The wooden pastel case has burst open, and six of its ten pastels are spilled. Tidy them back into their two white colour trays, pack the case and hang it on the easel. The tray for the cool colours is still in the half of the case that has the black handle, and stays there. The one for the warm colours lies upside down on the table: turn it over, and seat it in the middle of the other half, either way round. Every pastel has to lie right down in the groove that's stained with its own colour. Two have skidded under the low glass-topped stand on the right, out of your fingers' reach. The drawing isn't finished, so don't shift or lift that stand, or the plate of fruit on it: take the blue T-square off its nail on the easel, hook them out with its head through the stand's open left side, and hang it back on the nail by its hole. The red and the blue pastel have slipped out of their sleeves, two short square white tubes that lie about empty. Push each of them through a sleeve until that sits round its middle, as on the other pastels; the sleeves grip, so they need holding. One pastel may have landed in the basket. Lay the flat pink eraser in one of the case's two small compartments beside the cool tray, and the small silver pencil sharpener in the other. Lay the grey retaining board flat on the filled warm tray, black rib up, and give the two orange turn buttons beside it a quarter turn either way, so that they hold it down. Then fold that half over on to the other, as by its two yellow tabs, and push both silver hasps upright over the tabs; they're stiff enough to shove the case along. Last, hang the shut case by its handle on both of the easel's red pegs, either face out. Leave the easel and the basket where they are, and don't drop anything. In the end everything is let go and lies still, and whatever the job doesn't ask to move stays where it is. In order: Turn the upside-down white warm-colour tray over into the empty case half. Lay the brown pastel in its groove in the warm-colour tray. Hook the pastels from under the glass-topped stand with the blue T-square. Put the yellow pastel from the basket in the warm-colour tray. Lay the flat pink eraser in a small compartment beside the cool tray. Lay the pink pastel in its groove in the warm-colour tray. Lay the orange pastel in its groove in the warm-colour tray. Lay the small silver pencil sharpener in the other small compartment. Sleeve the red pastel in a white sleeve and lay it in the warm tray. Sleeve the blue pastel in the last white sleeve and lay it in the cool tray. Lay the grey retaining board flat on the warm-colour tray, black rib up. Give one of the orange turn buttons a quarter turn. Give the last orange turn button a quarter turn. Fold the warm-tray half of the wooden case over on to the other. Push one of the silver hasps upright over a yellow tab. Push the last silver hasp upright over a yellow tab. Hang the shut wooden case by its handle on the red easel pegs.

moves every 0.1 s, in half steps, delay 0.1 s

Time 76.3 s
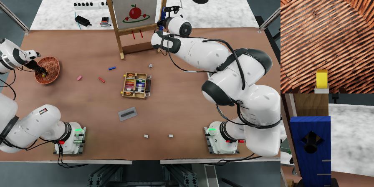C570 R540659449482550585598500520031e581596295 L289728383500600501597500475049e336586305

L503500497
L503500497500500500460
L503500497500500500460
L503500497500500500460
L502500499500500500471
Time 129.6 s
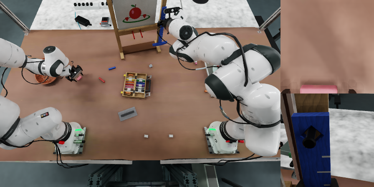C570 R540659450481546587597499523031e585594298 L366732371500600500442500419071e359574301

R500504497504504505490
R500504497503504503490
R500504497
R502504496
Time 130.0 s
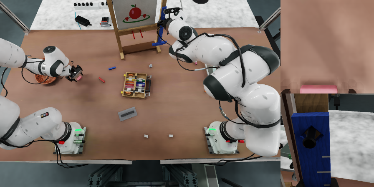C570 R540659450481545587598499521031e584595298 L366732371500600500442500419071e359574301

R502504496
R502504496
R502504496
R503504495
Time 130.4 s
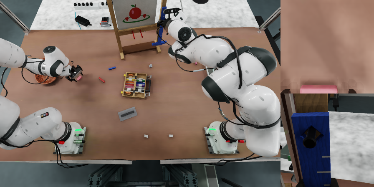C570 R540659450482544588598500521031e583596297 L366732371500600500442500419071e359574301

R503504495
R503504495
R503504495498500501515 L500500500500502500460
R503504495498500501515 L500500500500502500460
R502504496498500501515 L500500500500502500460
R502502496500500500511 L500500500500500500460
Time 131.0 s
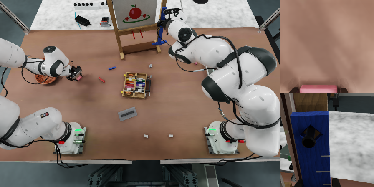C570 R541661450482545587598499520046e583596297 L366732371500600500441500419044e359574301

R497492500 L500500500500500500460
R494486502 L498500501500500500460
R495486504 L498500501500500500460
R498486504
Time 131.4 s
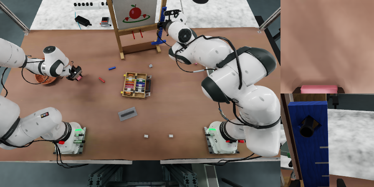C570 R541661449482545587598500521046e583596297 L366732371500600500441500419044e359574301

R498488504
R498490504
R498492504
R501490492 L500486500
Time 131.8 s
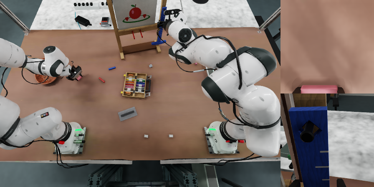C570 R541660450481544588598500521046e582596297 L366732371501600500441500419044e359574301

R505486478 L500472500
R508484465 L500442500
R511486454 L499414496
R513492453 L494410492
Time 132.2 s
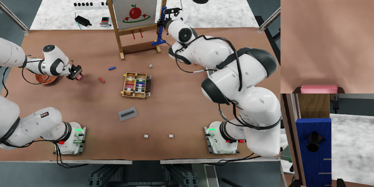C570 R540657448482543588598499521046e582594294 L367729373503600499441501419044e360573299

R525498443490500500500 L509406495501502507490
R537500435487500500500 L527410498501504507490
R545502429486500499500 L544416500499506506490
R561522429479500497500 L560438507499508506490
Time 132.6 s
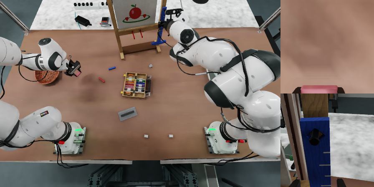C570 R544655442483545588598501519046e584589290 L373716375502600499439501421044e366568292

R570542431471500496500 L568458514499508506490
R580560437464500494500 L579476518501506504490
R562548449469498494500 L563486513
R559544452471496496500 L565492513500502503490
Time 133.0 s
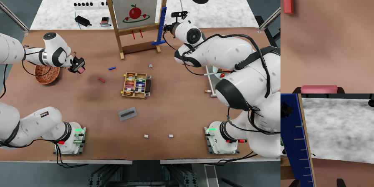C570 R555663436487556582599501515046e592582288 L384712378502600500435501424044e370567290

R559544452469496497500 L568498514498504504490
R566552451466496497500 L579500518498506504490
R552538457472496497500 L565502516
R555532457473496496500 L568504514500508503490
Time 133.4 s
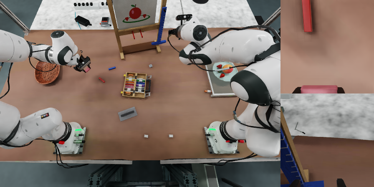C570 R564671431489567573599503513046e601577291 L396711380502600500432501427044e371568292

R558534454471496496500 L570504512500514503490
R565544449468496495500 L579504510499518506490
R552530457475496498500 L563502507499514506490
R557528459475496498500 L569500505499516506490
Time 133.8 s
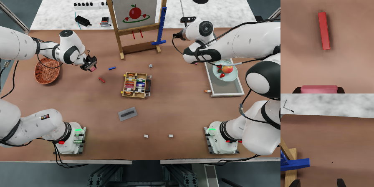C570 R572677428491576564599502512046e609575293 L406712381502600499426501433044e372569295

R560534456473498499500 L571500501501516504490
R564544452469498497500 L580500499501520504490
R552532460475498498500 L564500499501514504490
R555532460475498498500 L568500498501514504490
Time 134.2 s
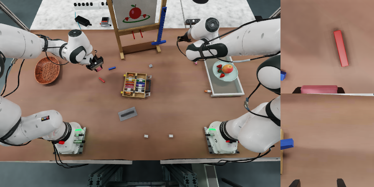C570 R582684423493584553599502510046e615573294 L418712380502600499419501442044e374571298

R557534456473500499500 L571500498501516504490
R564542452470500499500 L580500496501520504490
R553530461476498499500 L566502498501514504490
R556530461476498499500 L568502498501514504490
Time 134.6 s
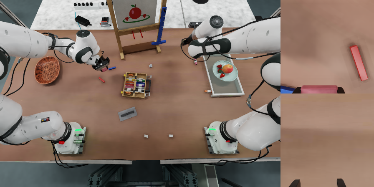C570 R591691419495591542600502507046e618573295 L429712378502600499413501450044e376572300

R558534460473498499500 L572502500502516506490
R565540457470500499500 L582500499502520506490
R550530466476500499500 L568500501501514504490
R550530472477500498500 L572500500501514504490
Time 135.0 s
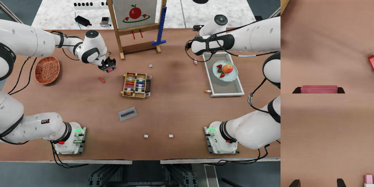C570 R601697413497595530600502505046e620573297 L441712377502600498408501460044e379574304

R548534473476500499500 L574500501503516503490
R554542474473500499500 L584502501504520505490
R543534486479498499500 L567502502504514505490
R540536493482498500500 L571502501503514503490
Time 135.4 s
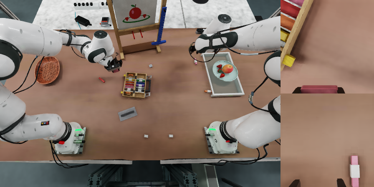C570 R609702408498598518600501504046e622573298 L452712376502600498405501470044e382577307

R539538494482498500500 L575500503503516503490
R543542493479500499500 L585500502503520503490
R534534498483500498500 L568500504503516503490
R531532500483500498500 L572500503503518503490
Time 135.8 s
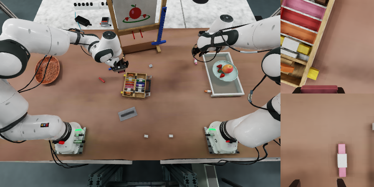C570 R615707405499600509600501502046e623575301 L464712374502600498402501479044e385580311

R528534500484498500500 L576500504503520503490
R530536499482498500500 L586498504504522505490
R525530502487498500500 L569498505503518503490
R521530506492498499500 L575500506504520502490
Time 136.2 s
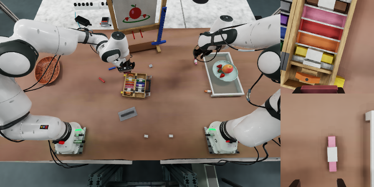C570 R619711403500600502600500501046e622577304 L475712373501600498401501488044e390584314

R515532509 L578500506504522502490
R511532507 L576500507504522502490
R508530509 L586502507504524502490
R506528513 L586504507504524502490
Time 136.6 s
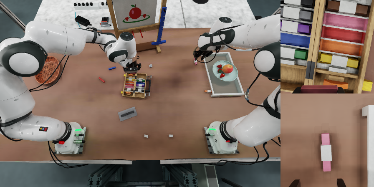C570 R621715402501600500600499501046e622578306 L486712372501600498400501499044e395589317

R504522515 L570504510504520502490
R503516516 L556516511504516502490
R503510516 L543524514504512502490
R503508516 L531528516505510503490
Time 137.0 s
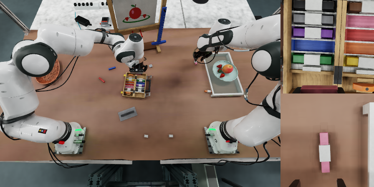C570 R621717402501600499600499501046e622579307 L497715370501600497400501508044e400595320

R501506514 L522522518505506503490
R501506514 L514520517505504503490
R502508512 L510516518505504503490
R500506510 L504516517505502503490
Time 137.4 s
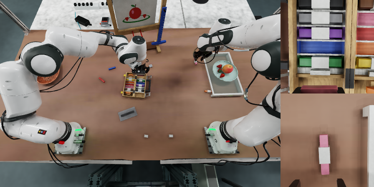C570 R621717403501600500600499502046e622580308 L499719370501600497400501510044e403598322

R499504506 L504514517507502502490
L503510516507502502490
L504510515507502502490
L506512516507502502490
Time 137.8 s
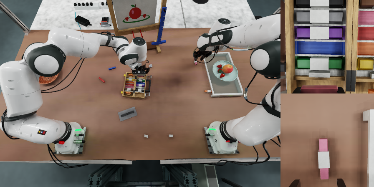C570 R621718404500600500600500503046e622581309 L499721370500600496400500510044e403600323

L506508516507502502490
L507504515507500499490
L506500516507500499490
L507498518507500499490
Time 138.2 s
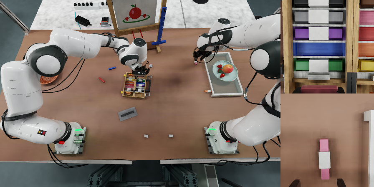C570 R621718404500600500600500503046e622581309 L499723370500600496401500510044e404601323

L507496518507500499490
L507496518507500499490
L507496512507500499490
L505498506
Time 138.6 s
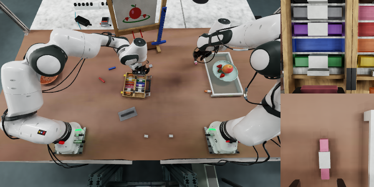C570 R621718404500600500600500503046e622581309 L499722372500600498401500511044e404601323

L504500502
hold
hold
hold
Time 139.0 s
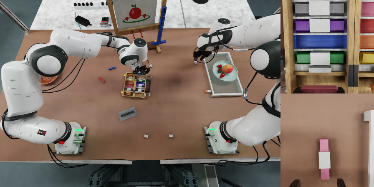C570 R621718404500600500600500503046e622581309 L500722372500600500401500511044e404601323

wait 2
R504508507 L502506499
R506516516 L502512499
R509528526 L502520499
R511538535 L502526499
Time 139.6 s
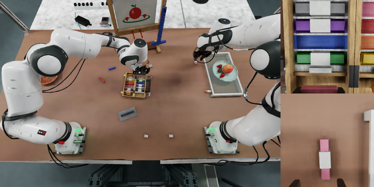C570 R621718404500600500600500502046e622581310 L500724372500600500401500510044e404602323

R511538535 L500522500
R510544534499496498500 L501522502
R506546529 L500520503
R502540524 L501516504
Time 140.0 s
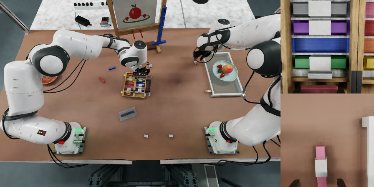C570 R623722407500600500600500503046e621584312 L500727372500600499401500510044e405603324

R501538520 L501512504
R500534518 L501510504
R500534516 L500508503
R500532516 L500508503
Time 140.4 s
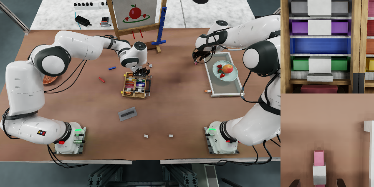C570 R623725407500600499600500503046e621586314 L500729372500600499401500510044e405604325

R499532514 L500506503
R500532513 L498504504
R500528513 L498502504
R500524513 L498500504
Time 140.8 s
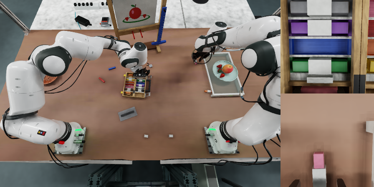C570 R623727407500600499600500503046e621587316 L500729372500600499401500510044e405605325

R500520516
R499518514
R500516513
R502512509
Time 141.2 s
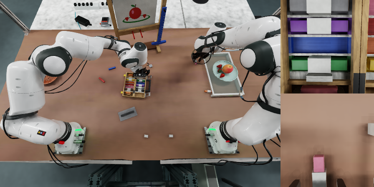C570 R623729409500600499600500503046e621588317 L500730372500600500401500510044e406605325

R501506504
hold
hold
R499496498
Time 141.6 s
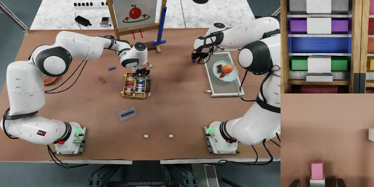C570 R623730410500600499600500504046e621589318 L500730372500600500401500510044e406605325

R499496496
R499496496
R499496496
R499496496
R499496496
R499496496
R499496496
R499496496500500500460 L500498500500500500514
R499496496500500500460
R499496496500500500460
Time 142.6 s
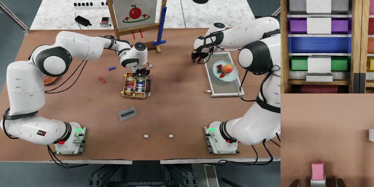C570 R623730410500600500600500504029e621589318 L500730372500600500401500510049e406605325

R499496496500500500470 L500498500500500500496
R499496496500500500483
R499498496500500500483
R501498494500500500483
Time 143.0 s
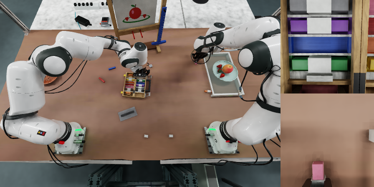C570 R623730410500600500600500504017e621589318 L500729372500600500401500510045e406605325

R501500494
hold
hold
hold
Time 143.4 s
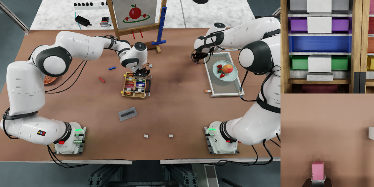C570 R623729409500600499600500504017e621588317 L500729372500600500401500510045e406605325

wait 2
R500486503 L499492498
R500472503 L499486498
R494444499 L499480498
R491420492 L499478496
R493420488 L496480493
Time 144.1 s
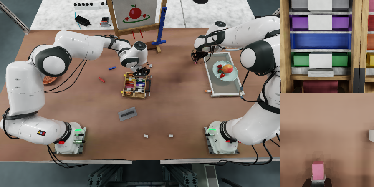C570 R621724410499600501600501504017e621586315 L500727373500600501401500510045e406604324

R474428475496494498490 L497478490
R456444466496486495490 L493476488
R442458457495478494490 L491472486494500502500
R458474465496482493490 L490478485494500502500
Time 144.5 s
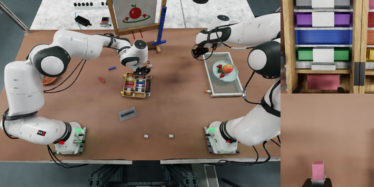C570 R614714407497600501599503510017e621581309 L501724374500600503401500511045e405602323

R452486464496482493490 L487468485493500501500
R449494464498480494490 L483458486493500501500
R440498462498478494490 L479450484491500502500
R449498470498480494490 L477456485491500502500
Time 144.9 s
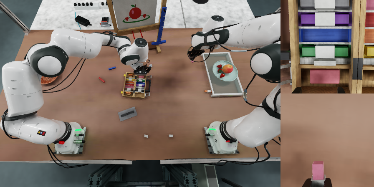C570 R603713402498600500598502519017e618579305 L501719374500600503400500510045e404600322

R445496471501478494490 L459462482493494501500
R443496472501476494490 L442470480493486501500
R433496469501474494490 L425474479493480501500
R447496476502480496490 L434480479494480499500
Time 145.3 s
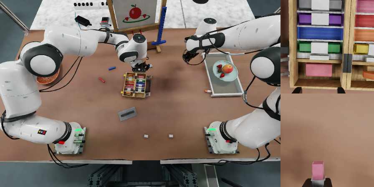C570 R591713396498600499595502531017e616578303 L495714375499600502400499504045e401595320

R444496476502480496490 L425486479494476499500
R444496476502478496490 L418492477496472498500
R436496473503474495490 L408496477496468498500
R447496479503478495490 L423498478496474498500
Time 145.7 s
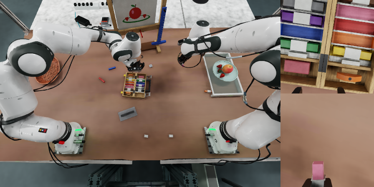C570 R580713391498600498591503541017e613577301 L484713375499600501400499491045e395589317

R444498479503478495490e493498495 L418496479496472498500
R440498477502478496490e495500497 L415496479497470497500
R433498475502476496490 L410496479497468497500
R450496484502482496490 L423496478497474497500
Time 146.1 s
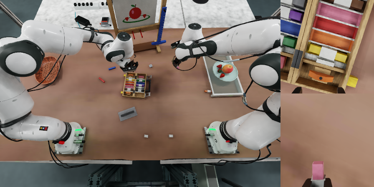C570 R568713385498600498585503552017e611577299 L473713375499600501403499477045e390584314

R447496486503482495490 L418494479497472497500
R442496486503480495490 L417494481497470497500
R428496482503476495490 L409494481499466498500
R437496490503480497490 L425494481499472498500
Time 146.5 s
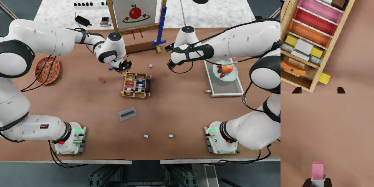C570 R560713380498600498581502559017e610577298 L463713374499600500406499465045e386580311

R436496491503480497490 L422494481499472498500
R434498492503478495490 L419494481499470498500
R426500491503476495490 L411494483499468498500
R437504495503480495490 L425494484499472498500
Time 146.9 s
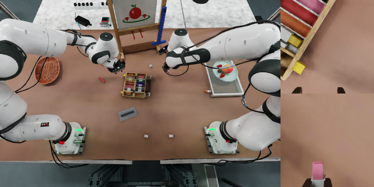C570 R547711375497600499573502568017e607577296 L450713374499600499413499451045e382576306

R434508495501478494490 L422494487502472499500
R431512495501478494490 L419494487502470499500
R421514492499476493490 L410496486502466499500
R433516501499480493490 L426496486500472500500
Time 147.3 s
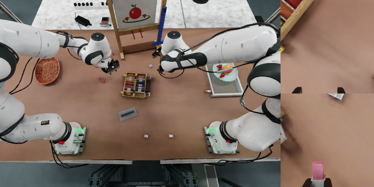C570 R537710369497600500565502576017e604578295 L438713374500600499421499439045e379573301

R429516499499478493490 L426494486500476500500
R426518499501478492490 L429494486502478499500
R417516493502476493490 L426494486502476499500
R431516498501480494490 L436496485502482499500
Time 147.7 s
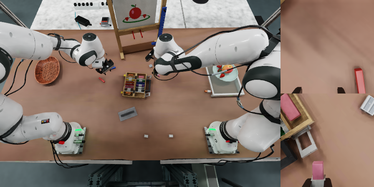C570 R527710366497600500557502582017e601580295 L429713373500600499427499432045e378571298

R428516497501480494490 L439496486502486499500
R426518499499478493490 L442494486502488499500
R417516496501476492490 L439494486502490499500
R429518502501480492490 L449494488502494499500
